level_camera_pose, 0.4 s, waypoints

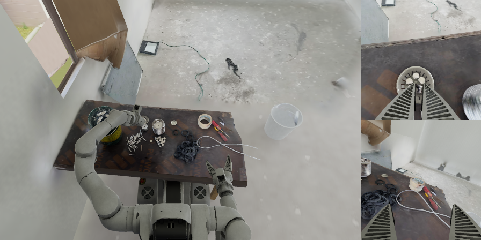R 237 1177 517, -2 36 93, 94 -30 14, 119. L -242 1318 864, 14 86 50, 97 0 -26, 14. Camera 1354, 2 83 55, 100 -2 0
R559794379498536593594470514119 L439829466514586550597500474014

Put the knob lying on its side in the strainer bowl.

L440830466514586550597499474027
